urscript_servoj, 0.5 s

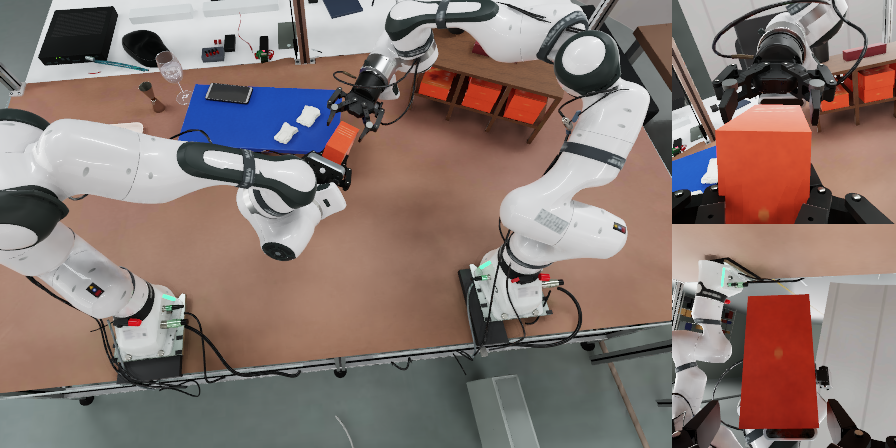R joints -29 47 69 -106 33 98 52, 321 -78 342, -82 54 -17, -51 -83 -21, 88. L joints -41 3 -40 -133 104 126 -121, 272 -52 316, 86 -42 -31, -49 -85 -22, 51. Camera -320 -10 1136, 43 -3 -90, -10 -99 -2
servoj([-0.4977, 0.8268, 1.2019, -1.8564, 0.5727, 1.7091, 0.9157]) # right
rq_move(1) # right
servoj([-0.7151, 0.0594, -0.6920, -2.3172, 1.8168, 2.2010, -2.1044]) # left
rq_move(110) # left

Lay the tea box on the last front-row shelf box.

servoj([-0.5425, 0.6089, 1.2493, -1.9701, 0.5414, 1.8511, 0.8970]) # right
rq_move(0) # right
servoj([-0.7164, 0.0590, -0.6920, -2.3172, 1.8165, 2.2027, -2.1044]) # left
rq_move(223) # left
